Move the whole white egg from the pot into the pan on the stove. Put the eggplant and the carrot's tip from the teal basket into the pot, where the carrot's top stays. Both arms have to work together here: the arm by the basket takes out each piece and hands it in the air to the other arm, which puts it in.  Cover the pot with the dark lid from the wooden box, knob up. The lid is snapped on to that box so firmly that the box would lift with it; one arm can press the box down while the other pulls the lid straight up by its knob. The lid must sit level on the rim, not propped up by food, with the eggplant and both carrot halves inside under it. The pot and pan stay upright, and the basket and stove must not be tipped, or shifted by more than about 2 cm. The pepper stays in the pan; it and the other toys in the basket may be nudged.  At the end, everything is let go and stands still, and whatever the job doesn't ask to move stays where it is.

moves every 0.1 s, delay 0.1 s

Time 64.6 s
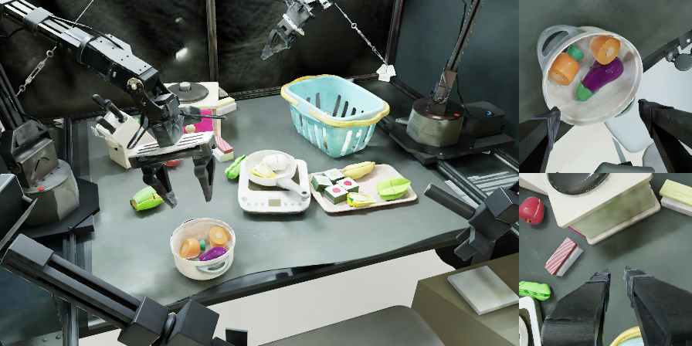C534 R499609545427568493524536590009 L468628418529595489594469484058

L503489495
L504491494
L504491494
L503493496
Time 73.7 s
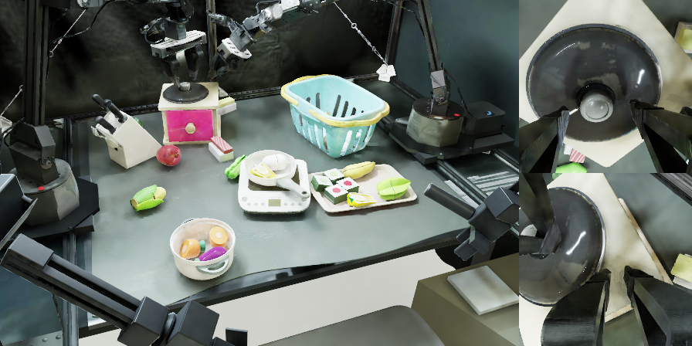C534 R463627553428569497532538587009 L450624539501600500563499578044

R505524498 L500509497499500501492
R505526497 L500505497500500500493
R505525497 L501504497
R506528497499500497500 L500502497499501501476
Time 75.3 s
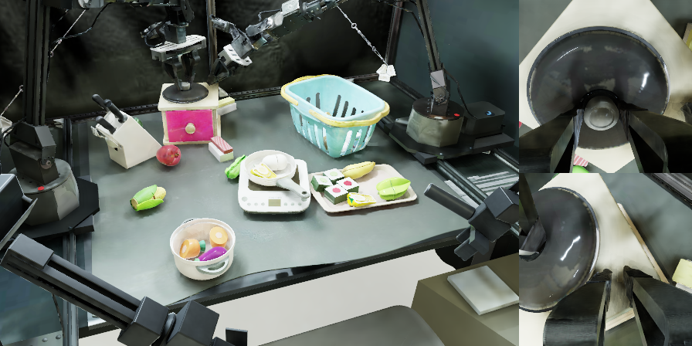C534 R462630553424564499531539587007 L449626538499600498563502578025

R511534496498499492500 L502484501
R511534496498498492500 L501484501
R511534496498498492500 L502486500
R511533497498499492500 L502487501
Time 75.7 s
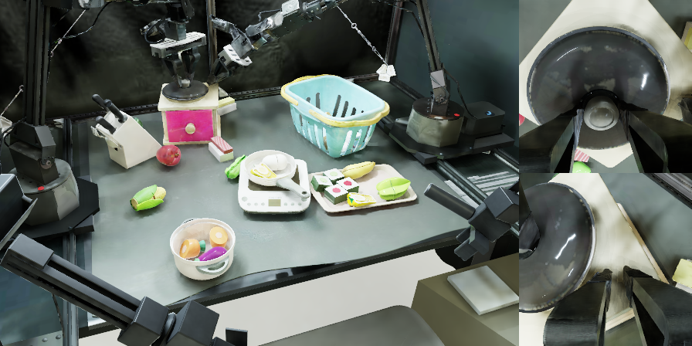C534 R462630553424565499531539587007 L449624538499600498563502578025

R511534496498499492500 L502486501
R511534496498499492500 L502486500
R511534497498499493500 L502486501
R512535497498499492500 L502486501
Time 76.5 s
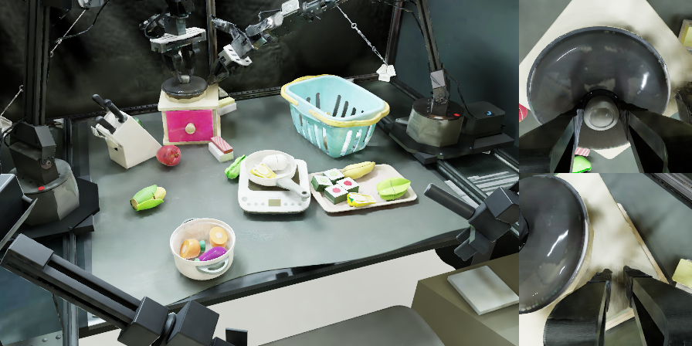C534 R462630553424565499531538587007 L450621538499600498563502578025

R511534497498499492500 L501488501
R511534496498499492500 L502489501
R511533497498499493500 L502490501
R511535496498498492500 L501490501
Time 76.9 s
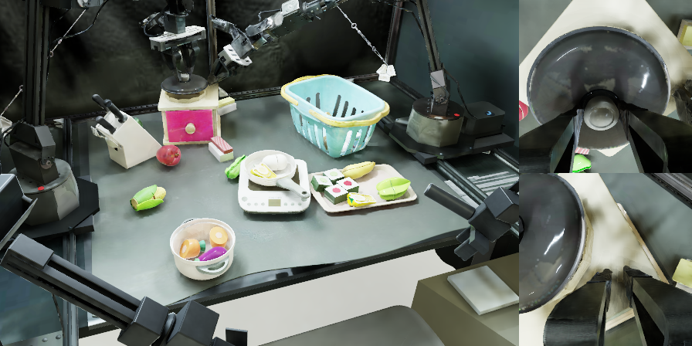C534 R462630553424565499531539587007 L449620538499600498563502578025

R511534496498499492500 L502490501
R511534497498499492500 L502493501
R511533497498499493500 L502495500
R511533497498498493500 L500498500
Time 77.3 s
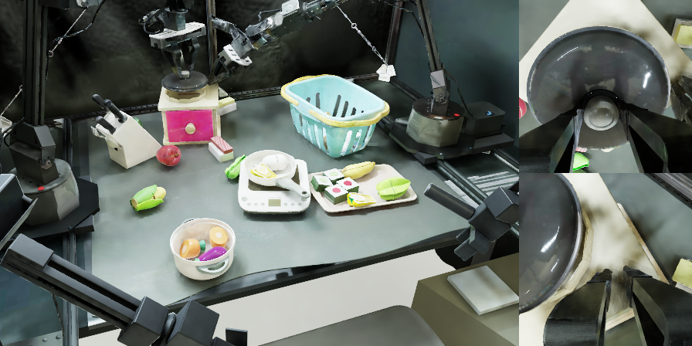C534 R462630553424565499531539587007 L450618538500600500563500578025

R511535497498499492500
R511533497498499492500
R511534496498499492500
R511534497498499492500
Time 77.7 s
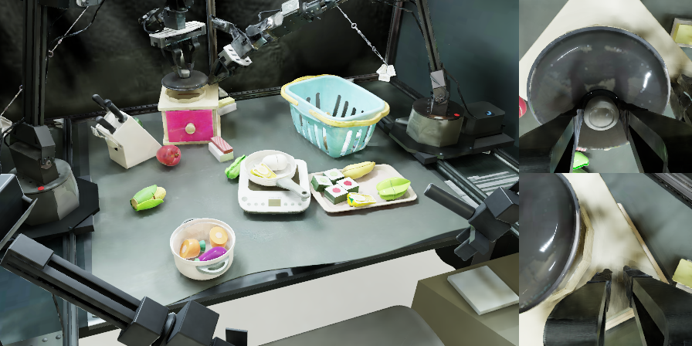C534 R462630553424564498531538587007 L450617538500600500563500578025

R508521497498499492500
R504507498498499492500
R514491497499498493500
R523477496500498495500
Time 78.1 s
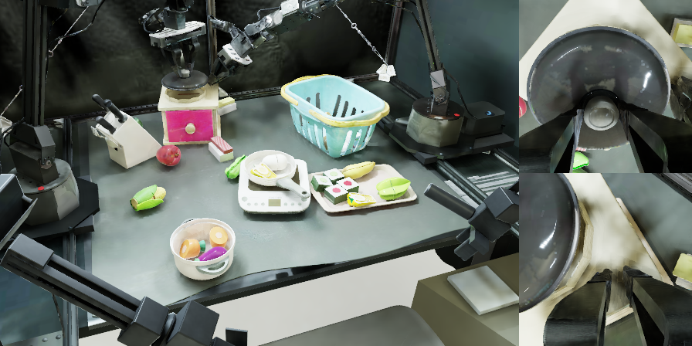C534 R464630552427568497532539586007 L450617538500600500563500578025

R535468494501499498506
R544465493500500500505
R550469493500501499509
R552471493500502499507
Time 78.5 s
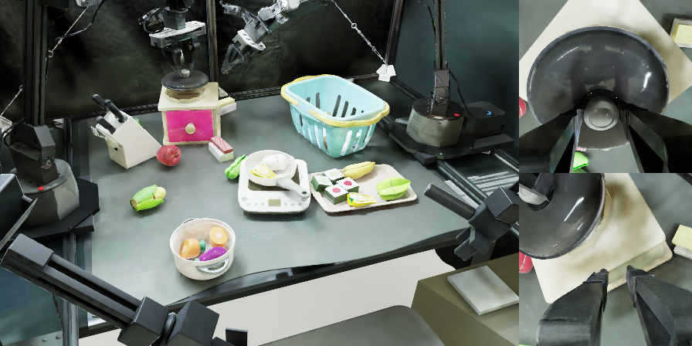C534 R475618548428569495531538587013 L450617538500600500563500578025

R552473493500501499511
R552473493500501499507
R548477494499501498509
R544481495499501498506
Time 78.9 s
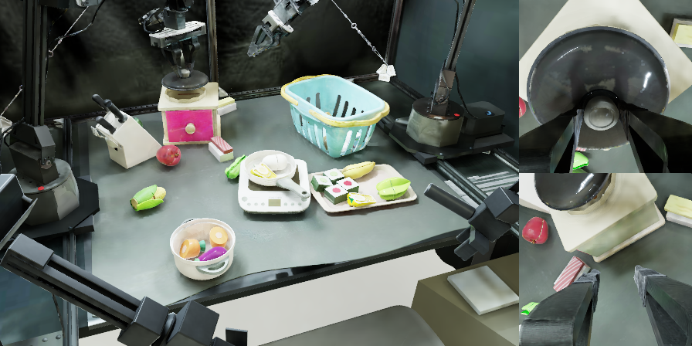C534 R495604544427569496530538587027 L450617538500600500563500578025

R528493499
R513503503499502497500
R504509504499502497500
R501511504499501497500
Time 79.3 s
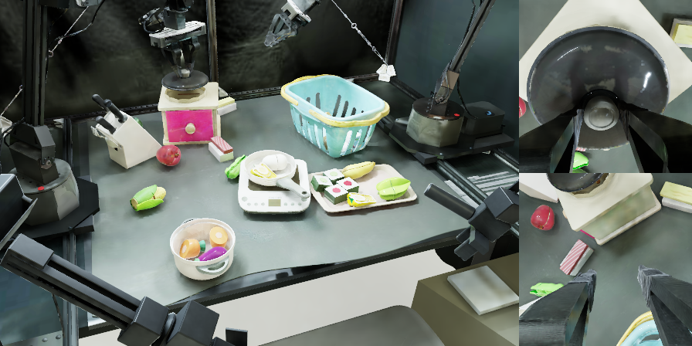C534 R502599543427569496530538588030 L450617538500600500563500578025

R501510503
R501510503
R500509503
R500507503
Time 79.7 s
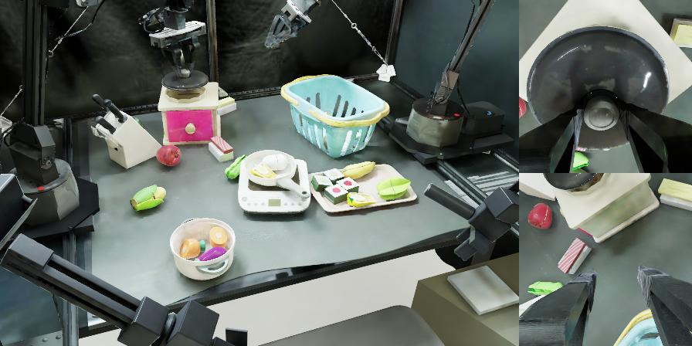C534 R502601543428570496532538587030 L450617538500600500563500578025

R500504501
hold
hold
hold
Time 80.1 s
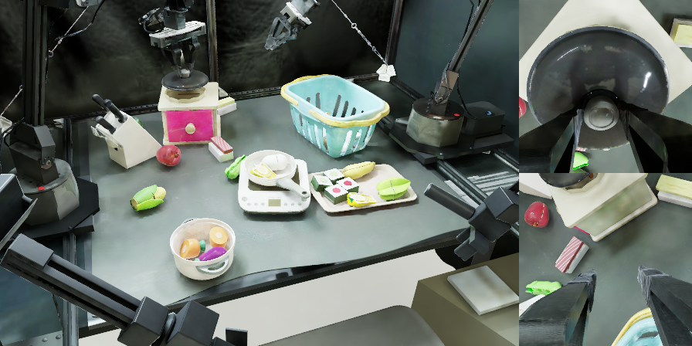C534 R502602543429570496532538587030 L450617538500600500563500578025

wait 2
L503500498500501500490
L512501489500505499490
L524502477500510500490
L539503463500516500490
L550503449500522500490
L554505436500526500490
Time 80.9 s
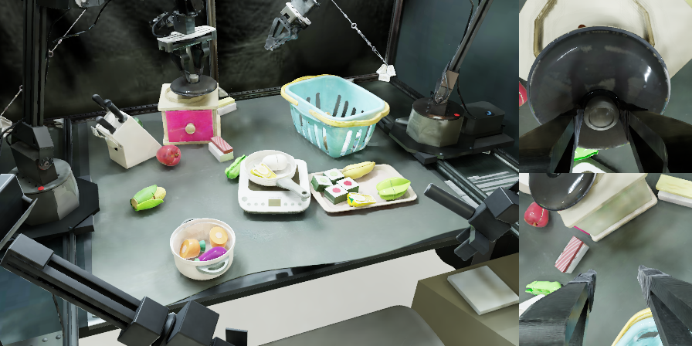C534 R502602543429570496532538587030 L461618528500600500574500567025

L554506424500530500490
L552506414500532499490
L546508404500534499490
L538508397500535500490
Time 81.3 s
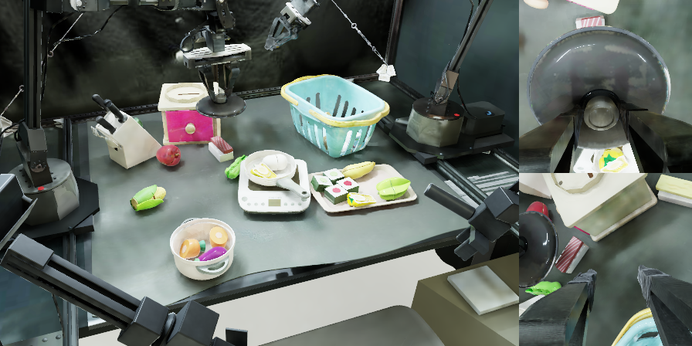C534 R502602543429570496532538587030 L477620502500600500592500539025

L528509391500537500490
L517510390500537500490
L506509393500536500490
L495510398500535500490
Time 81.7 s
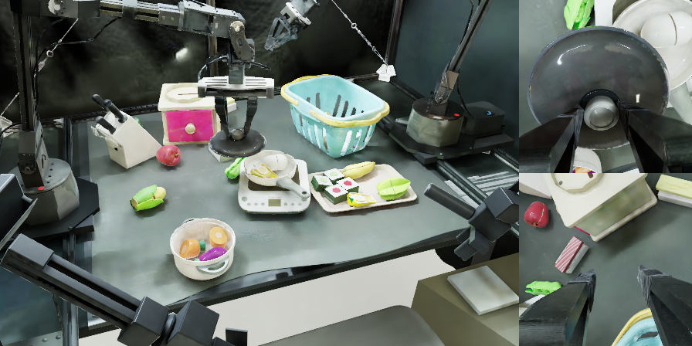C534 R502602543429570496532538587030 L487623464500600500600500495025

L486510405500534500490
L479510414500531501490
L475510425500528501490
L474509437500524501490
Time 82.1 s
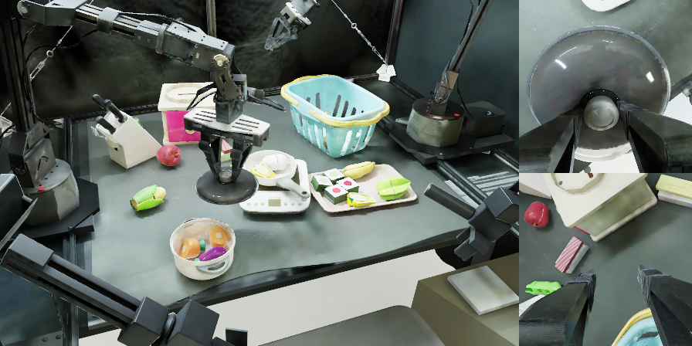C534 R502602543429570496532538587030 L482626430500600500590500456025

L476507450500520500490
L480507464500515500490
L488505478500510500490
L495504490500505501490
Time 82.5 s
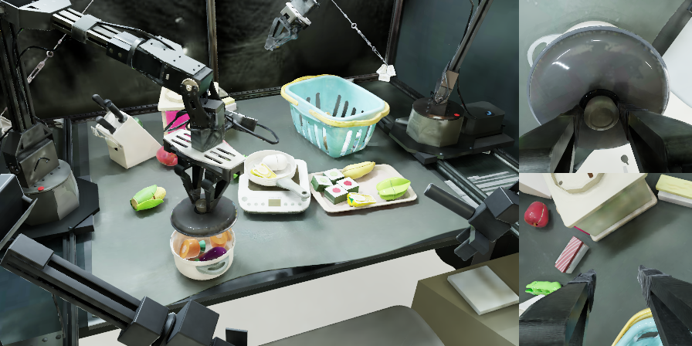C534 R502602543429570496532538587030 L474627413500600499577499436025

L498503497
L499503499
L500503500
L499503500
L500503499
L500503500
L500502500
L500503500
L500503500
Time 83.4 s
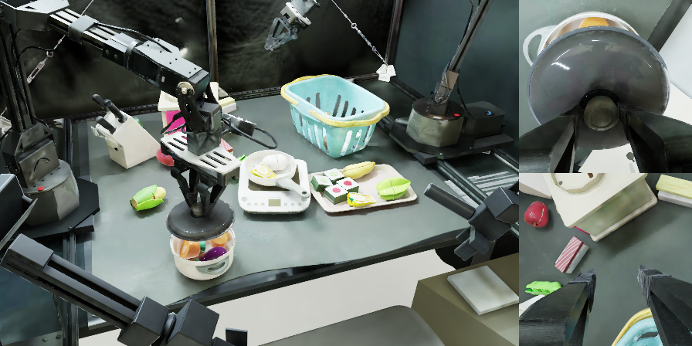C534 R502602543429570496532538587030 L473628411500600499575500434025

L500503500
hold
hold
hold
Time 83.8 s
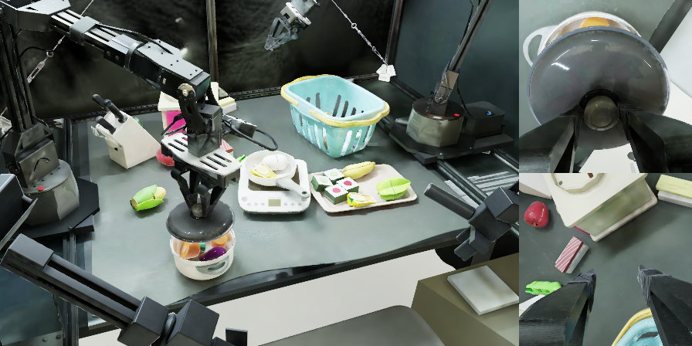C534 R502602543429570496532538587030 L473628411499600500575500434025

hold
L500506500
L499512501
L499513501
L499514501
L498516501
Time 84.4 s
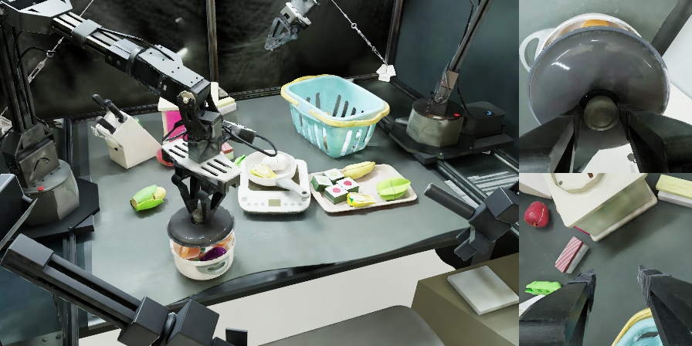C534 R502602543429570496532538587030 L473632411500600499575500434025

L498513501
L498512501
L499511500
L500510500
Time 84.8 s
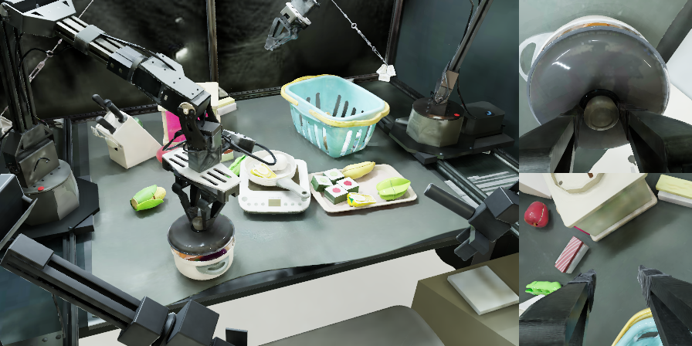C534 R502602543429570496532538587030 L473636411500600499575500434025

L500508500
L499505500
L499502501
L499501500500500500515
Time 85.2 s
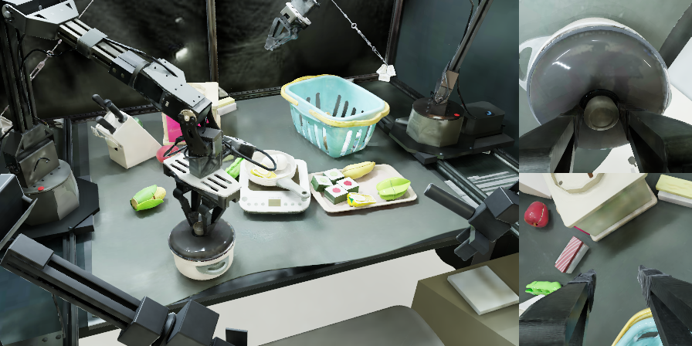C534 R502602543429570496532538587030 L473638411500600499575500434025

L499501500500500500515
L499501500500500500511
hold
hold
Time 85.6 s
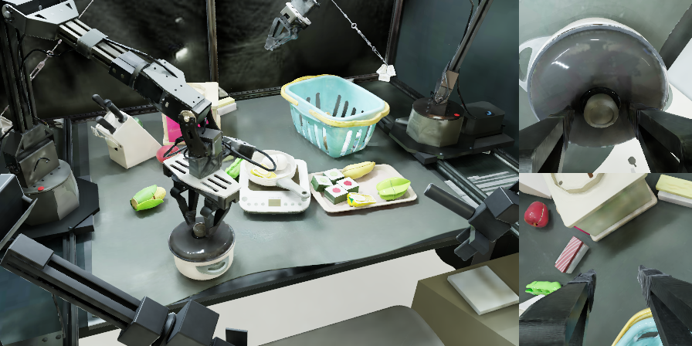C534 R502602543429570496532538587030 L472639411500600499575500434038

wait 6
L500488500500500500506
L500477501500500500506
L502458500500500499512
L505446499499500497510
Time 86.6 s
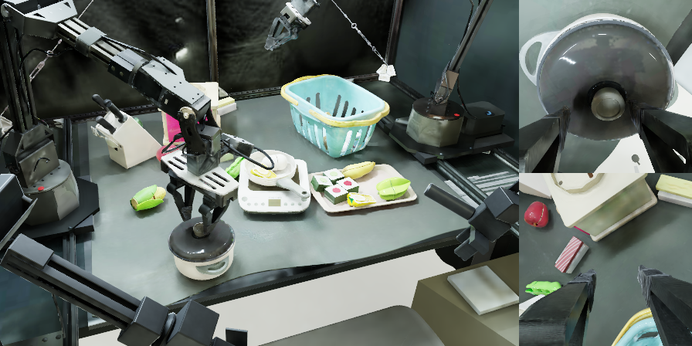C534 R502602543429570496532538587030 L471636412497600500575502434045

L505444498499500497513
L505447498499500497508
L503465499
L503480499
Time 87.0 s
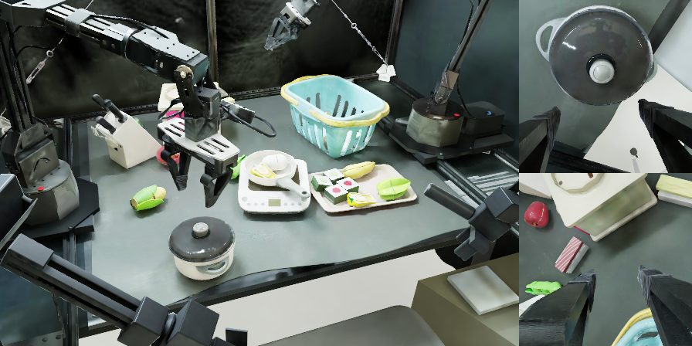C534 R502602543429570496532538587030 L472619412498600500575502434058

L503490499
L504491499
L504492499
L504492499
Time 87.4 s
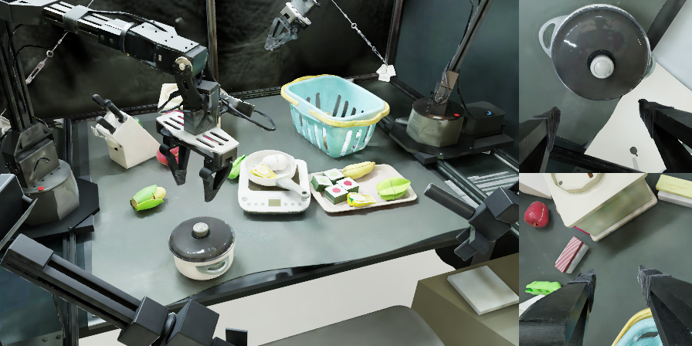C534 R502602543429570496532538587030 L472618412498600500575502434058

L503494499
L502496499
L501497499
hold
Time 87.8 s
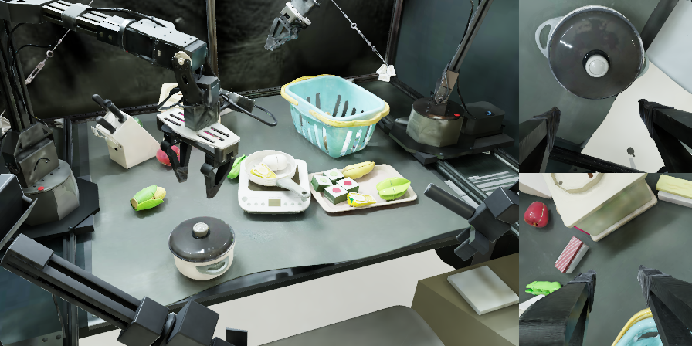C534 R502602543429570496532538587030 L472617411500600500575500434058

hold
hold
hold
hold
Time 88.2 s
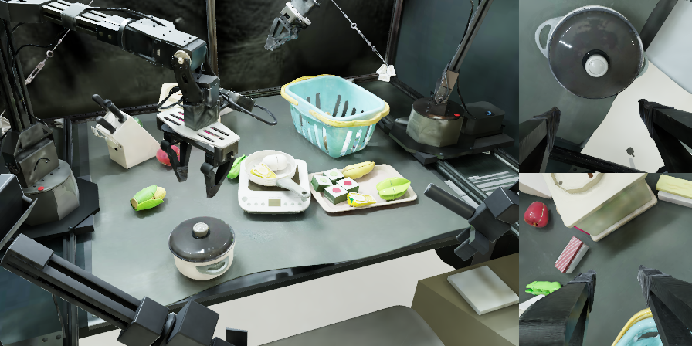C534 R502602543429570496532538587030 L472616411500600499575500434058

hold
hold
hold
hold
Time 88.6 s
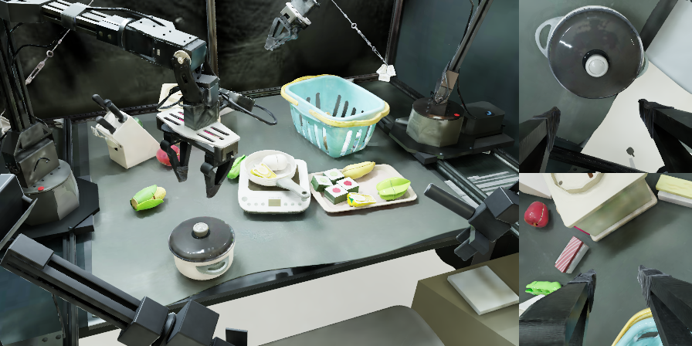C534 R502602543429570496532538587030 L472616411500600500575500434058

hold
hold
hold
hold
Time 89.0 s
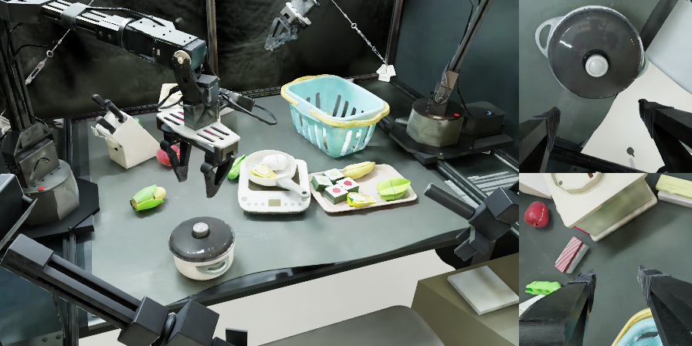C534 R502602543429570496532538587030 L472616411500600500575500434058

done
